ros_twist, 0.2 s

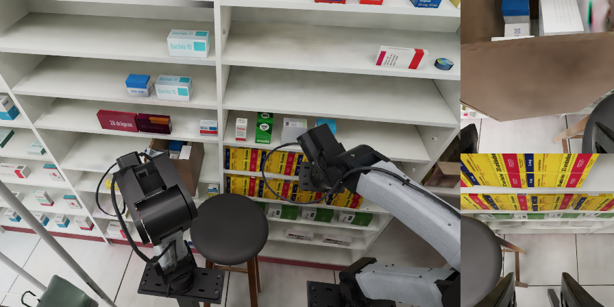R 238 -105 272, 57 -1 -82, 0 -100 0, 33. L 286 332 147, 76 -2 -65, -3 -100 1, 82. Camera -265 55 886, 68 8 -73, 12 -99 0

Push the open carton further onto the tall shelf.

right_twist: {linear: {x: 0.003, y: 0.001, z: 0.002}, angular: {x: 0.00, y: 0.00, z: 0.00}}
right_gripper: {position: 0.034}
left_twist: {linear: {x: 0.000, y: 0.000, z: 0.000}, angular: {x: 0.00, y: 0.00, z: 0.00}}
left_gripper: {position: 0.082}
